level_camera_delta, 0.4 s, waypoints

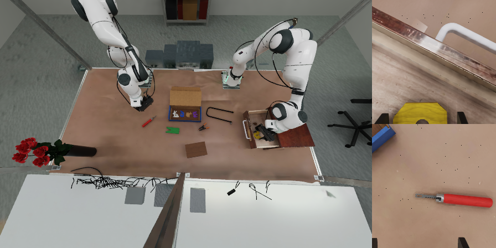R -347 842 427, 0 100 0, -67 0 -75, 81. L 600 927 198, -19 98 -11, -53 -1 85, 68. Camera 1063, -1 95 31, 100 1 0

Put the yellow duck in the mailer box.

R500500500500500500499 L500512495501498497501
